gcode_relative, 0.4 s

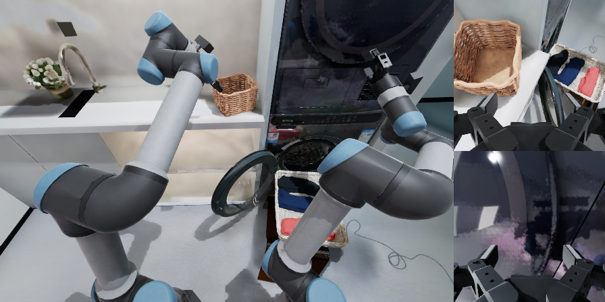R 669 -508 385, 94 12 31, 33 -33 -88, 84. L 652 66 322, 26 -52 -81, -90 -44 0, 85. Camera -90 12 723, 69 2 -72, 0 -100 -3

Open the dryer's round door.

T1 G91 G1 X4.5 Y-15.6 Z7.8 A-1.1 B-0.3 C0.1 S84.6
T2 G91 G1 X0.0 Y0.0 Z0.0 A0.0 B0.0 C0.0 S85.0
